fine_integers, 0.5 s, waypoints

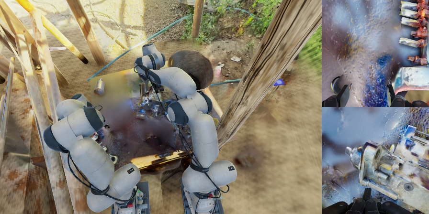R 642 -26 235, -27 -9 -96, 88 37 -28, 0. L 483 434 53, -13 -11 -99, -64 77 0, 60. Camera -163 3 1209, 56 -4 -83, -10 -99 -3
64180,-2602,23491,-16325,-24554,3360,13,48332,43388,5251,10119,-28024,916,6011

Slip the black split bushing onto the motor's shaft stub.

64175,-2581,23496,-16330,-24550,3353,31,51904,39845,4983,9696,-25554,2100,6614
